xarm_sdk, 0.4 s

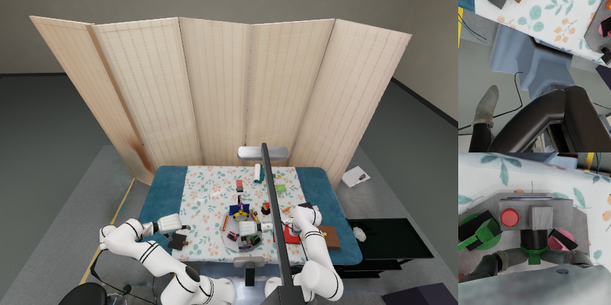R 305 -5 73, -2 20 -98, -8 98 21, 14, tips 2 97 111, -11 114 141, -15 84 77, -31 79 71, -50 84 67. L 259 333 245, -37 -36 -86, 43 -88 18, 89, tips 33 75 140, 45 150 142, 39 79 81, 55 75 68, 71 79 61. Camera -112 74 1216, 70 -1 -72, -2 -100 -1
right.set_servo_cartesian([305.3, -5.1, 72.8, 168.1, -0.3, -175.4])
right.set_gripper_position(114)
right.move_thumb(2.3, 96.9, 110.6)
right.move_index(-10.8, 114.3, 140.5)
right.move_middle(-14.6, 83.6, 77.5)
right.move_ring(-31.3, 78.8, 71.1)
right.move_little(-49.9, 83.9, 66.8)
left.set_servo_cartesian([258.7, 332.9, 244.8, 168.0, 28.8, 20.0])
left.set_gripper_position(739)
left.move_thumb(33.1, 75.1, 140.0)
left.move_index(44.9, 150.4, 141.8)
left.move_middle(38.7, 79.4, 80.5)
left.move_ring(54.7, 74.7, 68.1)
left.move_little(70.6, 78.8, 61.5)

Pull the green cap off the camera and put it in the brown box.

right.set_servo_cartesian([310.4, -5.5, 72.8, 168.1, -0.4, -175.6])
right.set_gripper_position(0)
left.set_servo_cartesian([258.7, 333.0, 244.8, 168.0, 28.8, 19.9])
left.set_gripper_position(785)
left.move_thumb(33.0, 75.5, 139.8)
left.move_index(45.0, 149.9, 141.9)
